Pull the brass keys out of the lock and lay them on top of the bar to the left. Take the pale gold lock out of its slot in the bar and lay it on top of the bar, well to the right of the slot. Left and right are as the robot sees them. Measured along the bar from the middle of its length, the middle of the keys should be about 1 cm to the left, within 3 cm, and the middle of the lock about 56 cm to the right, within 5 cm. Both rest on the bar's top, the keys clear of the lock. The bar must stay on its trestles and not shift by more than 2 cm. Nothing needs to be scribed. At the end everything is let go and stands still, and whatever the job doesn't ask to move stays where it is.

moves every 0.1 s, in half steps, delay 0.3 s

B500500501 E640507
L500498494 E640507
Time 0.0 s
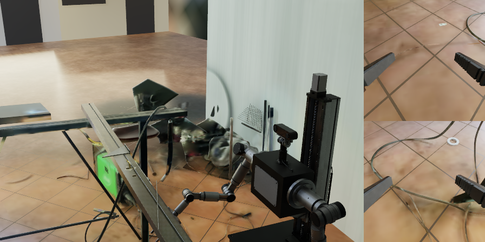C520 R459875781432568472466504594093e576833831 L541884604429565473464499593093e664836646 E506499

L501498494 E597503
E527500
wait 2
R505454496 L496452501
R512406492 L491402505
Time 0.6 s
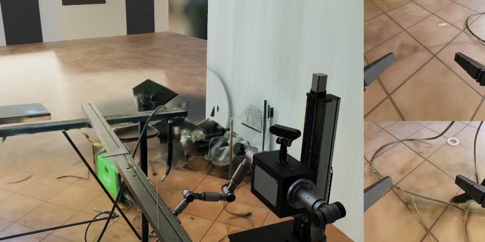C520 R459875781432568472466504594093e575833831 L541884603429565473464499593093e664836646 E528500

R511388491501500502495 L487384506498500504495
R511390491501500502495 L490388503498500504495
R512390490500500500494 L491388505498500501495
R513390491500500500495 L488386505
R511390491500500500494 L488386505
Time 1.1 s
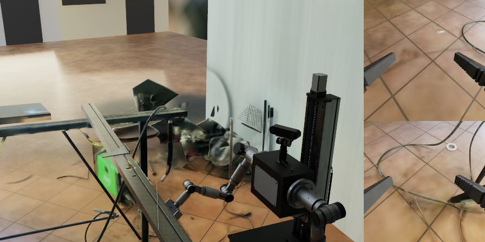C520 R462854779432568473465504594090e570832828 L540863604428564472463499593089e659835643 E528500

R511390491 L488384505500500503500
R511388491501498502495 L488384505498500504495
R512388490 L488384505498500504495
R512388490500500500495 L488382505500502503495
R512388490 L487382506
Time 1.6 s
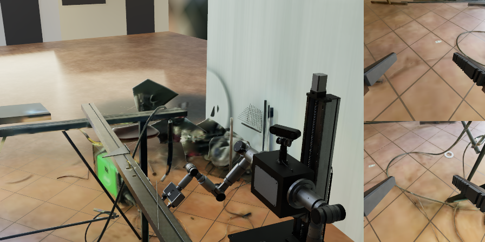C520 R465825777433569472465503594082e555824821 L537832605428563471462500593085e642831637 E528500

R511388491501500502494 L487382506498500504495
R511390491501500502495 L488384505
R512386490500500500495 L487384509
R512386490 L485384513
R512386490500500503494 L485388516498500504495
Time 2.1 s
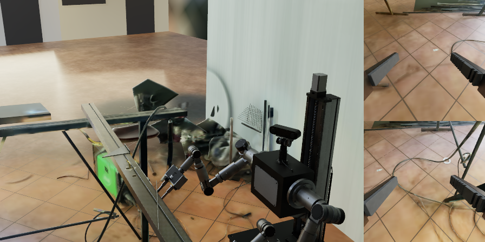C520 R469795775433569473465503594076e537807810 L534802606427561471463500593079e619818631 E528500

R512388490500500503495 L483390520498500504495
R512396490496500511495 L481394527500500503495
R509436492500500497500e535438425 L489434518
R508438493498498504500e531442444 L489436518
R509450492499500498500 L492454512
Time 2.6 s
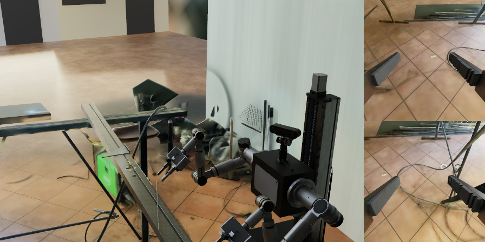C520 R472766771430566472465502594069e529784795 L530774611425560471463500593074e601797629 E528500

R503474497502500490500 L497478505
R505448496500500503500 L492458518
R506448498502500499500 L492458518
R509438495498500504500 L485438523498502504500
R505448496500500500500 L490458516
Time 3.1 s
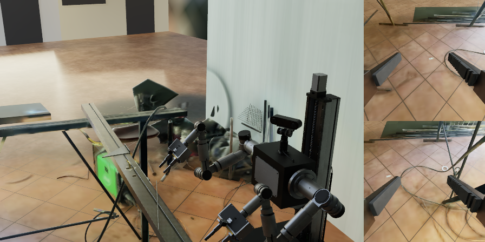C520 R473755771431567472464502593068e534771786 L529764615426560470463500593073e600785631 E528500

R502474499503500492500 L497480505
R506450495500500503493 L491460521502498499495
R506448495502500499493 L491458521500498500495
R508438494498500504500e511446482 L483440530
R506448498500500500500 L490462519
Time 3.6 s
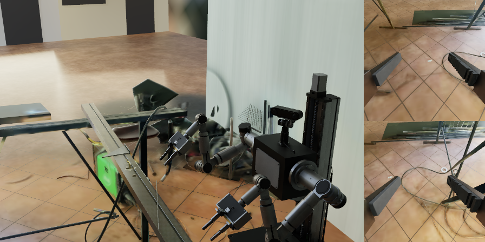C520 R474745770432567472464502593067e534760785 L526755619425559471463500593072e600776634 E528500

R503474497503500492500 L494478508
R505452496500500503500 L488462523
R506448498502500499500 L490462525
R508438494498500504500 L483444536
R506448495500500500500 L490460525
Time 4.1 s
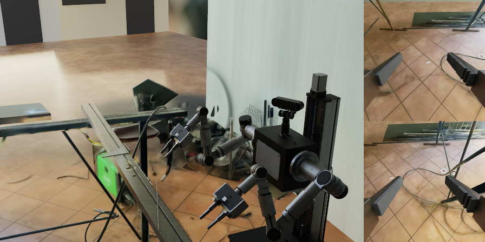C520 R476732769431567473465502594062e536747783 L523744625425559470463500593069e600764638 E528500

R503474497503498492500 L495478510
R505450496498500501493 L487464527498500501500
R506448498500500497493 L487464527
R508436494501500504500 L481448540
R505448496502500499500 L487464527
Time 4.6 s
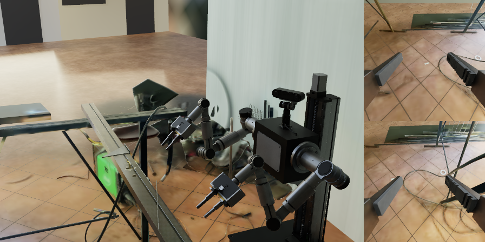C520 R477720768431567472464502593059e537736782 L520735631425558469463500593069e600754641 E528500

R503472497502498490500 L495480512
R506450498498500501500 L488466532501500502495
R506448498502500499500 L486466530501500502495
R508440494501500504500 L480450541
R505448496500500500500 L485464531
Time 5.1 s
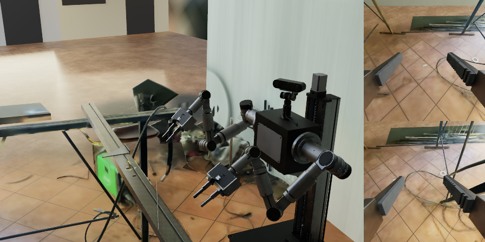C520 R479710767432568472464502593057e538725780 L517727638424557470463500593068e601745645 E528500

R502472499503500492500 L493482514
R505448496500500503494 L486466533
R507448496500500497494 L486466533
R508438494498500504500e516446481 L479450547498500501500
R505450496500500500500 L483464533
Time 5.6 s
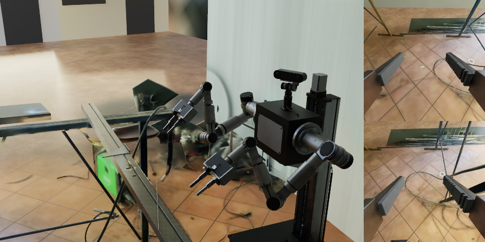C520 R480697766431567473464501593054e540712779 L513719646424558469463500593065e601734650 E528500

R503474497503498492500 L493484514
R505450496500500503495 L483464533500500503495
R506448498502500499500 L486468533498500501495
R508440494498500504500 L480452544
R506448495500500500500 L485464531
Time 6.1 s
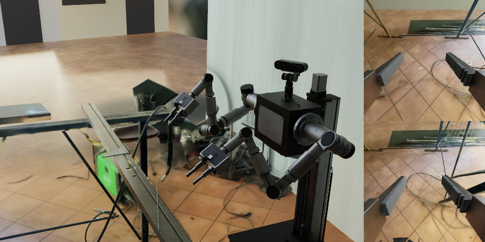C520 R482686765432568473464501593051e541701777 L509711654423556469463500593064e601724654 E528500

R503474497503500492500e503454495 L495480515
R506452498500500503500 L486466533
R506448498502500499500 L485466531e506456532
R508438494498500504500 L478452545500500503500e501444538
R506448495500500500500 L485464534
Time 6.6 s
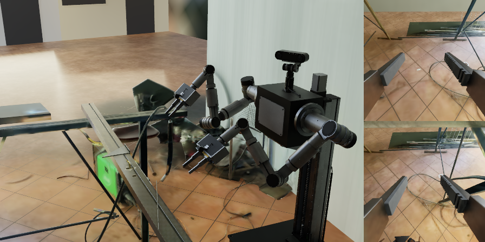C520 R483673764431567473464501593049e542688775 L505703663424556468462501593061e602711660 E528500

R503474497503498492500 L495482515
R500490500502498493500 L498490507
R498496501 L493482516
L492480518
L492480518
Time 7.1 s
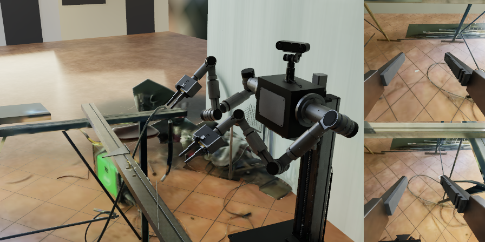C520 R484664763433569473464501593049e544679774 L502696670422555469463500593061e602701666 E528500

L490480519
Re508494491 L490480519
Re508494491 L492480518
Re509494489 L491480521
Re509494489 L495488512
